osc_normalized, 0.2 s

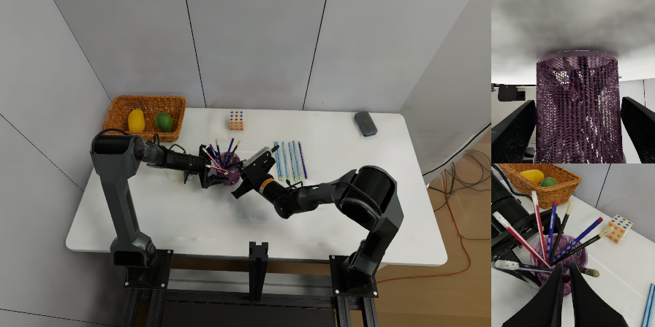R 287 35 137, 71 61 -35, 69 -70 18, 6. L 326 99 53, 13 -86 -49, 99 16 -2, 84. Camera -191 -8 916, 53 3 -85, 3 -100 -1

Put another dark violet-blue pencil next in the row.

[-0.072, -0.039, 0.122, 0.019, 0.008, -0.033, 0.95, 0.000, 0.000, 0.000, 0.000, 0.000, 0.000, -0.56]
